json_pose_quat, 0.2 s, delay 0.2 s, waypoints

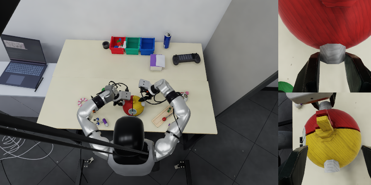R 328 -31 182, -5 71 -70, 97 -13 -21, 64. L 314 90 109, -1 -26 -97, -100 4 0, 28. Camera -110 -47 1058, 47 3 -88, 2 -100 -2
{"right": {"position": [0.328, -0.031, 0.182], "rotation": [0.319, -0.720, -0.577, -0.219], "gripper": 0.064}, "left": {"position": [0.314, 0.090, 0.109], "rotation": [0.095, 0.688, -0.714, 0.092], "gripper": 0.028}}

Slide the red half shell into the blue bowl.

{"right": {"position": [0.327, -0.031, 0.182], "rotation": [0.320, -0.719, -0.577, -0.220]}, "left": {"position": [0.314, 0.083, 0.108], "rotation": [0.095, 0.687, -0.714, 0.094], "gripper": 0.000}}
